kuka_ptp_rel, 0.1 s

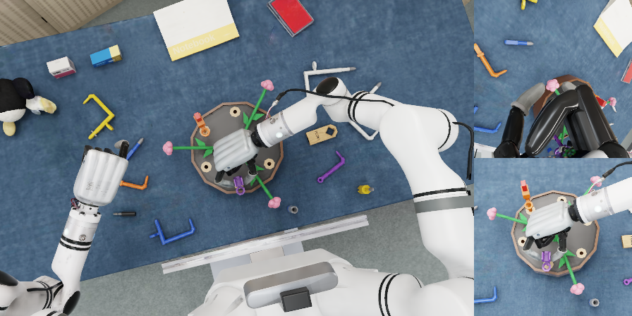R joints 79 -92 -2 -53 -142 59 76, 249 31 144, -85 2 -53, 4 100 -3, 19, tips -20 102 114, -37 120 137, -30 83 79, -44 83 63, -60 81 54. L joints -43 -70 32 -95 84 105 45, 375 280 232, 38 -30 -88, 62 -62 48, 23, tips 17 98 119, 42 120 139, 32 81 77, 43 81 61, 56 86 48. Camera 225 42 1008, 10 -2 -99, -24 -97 0

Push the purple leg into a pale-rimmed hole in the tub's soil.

R: PTP_REL {A1 -0.05, A2 -0.17, A3 -0.04, A4 0.24, A5 0.00, A6 0.06, A7 -0.03}
R: GRIP(39.2)
R: SET_thumb({thumb_x -1.1, thumb_y -1.9, thumb_z 3.0})
R: SET_index({index_x -0.5, index_y 6.7, index_z 1.8})
L: GRIP(36.9)
L: SET_thumb({thumb_x 0.5, thumb_y -0.9, thumb_z 1.3})
L: SET_index({index_x -0.1, index_y 1.7, index_z 0.5})
